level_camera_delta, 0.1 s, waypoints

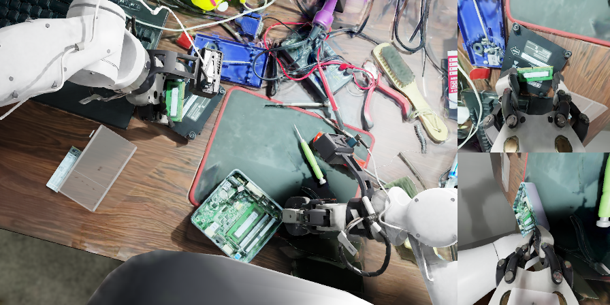R 90 965 87, -83 56 7, 56 81 14, 0. L -96 983 279, 33 94 -4, -11 -1 -99, 66. Camera 1008, 0 98 19, 100 0 0

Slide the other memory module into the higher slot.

R502506498499500498500 L498501501499499501483
